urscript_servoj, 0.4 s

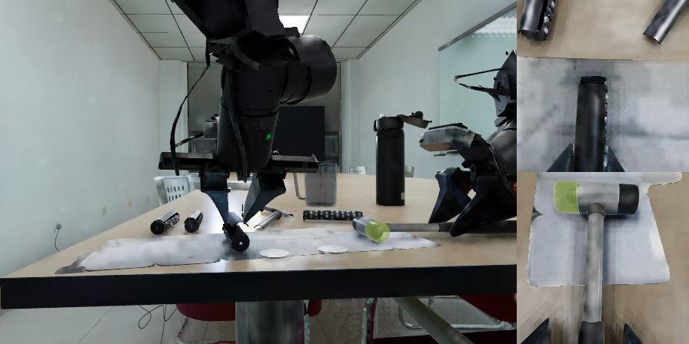R joints -10 132 101 -74 -43 -113, 399 -255 19, -9 72 -69, 99 11 -1, 42. L joints -50 118 85 -39 -33 -57, 354 23 37, 56 16 -81, 22 -97 -4, 17. Camera -46 -13 97, 100 2 -2, 2 -100 -1
servoj([-0.1805, 2.3059, 1.7562, -1.2843, -0.7554, -1.9790]) # right
rq_move(133) # right
servoj([-0.8796, 2.0650, 1.4857, -0.6857, -0.5701, -0.9873]) # left
rq_move(205) # left

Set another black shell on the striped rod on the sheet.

rq_move(135) # right
servoj([-0.8786, 2.0722, 1.4839, -0.6778, -0.5684, -0.9825]) # left
rq_move(255) # left
